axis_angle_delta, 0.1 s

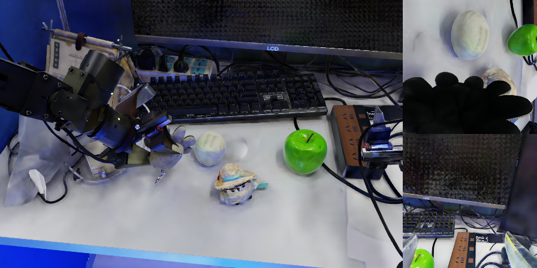R 249 -297 215, 99 7 9, 6 -99 11, 88. L 270 65 77, 27 -65 -71, -10 -75 65, 48. Camera -223 -42 565, 75 7 -66, 9 -100 0

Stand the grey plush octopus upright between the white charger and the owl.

right position: 0.0 0.0 0.0
left position: -0.3 0.2 0.0; rotation: -0.25 0.62 0.74 35.5; gripper: 4.2
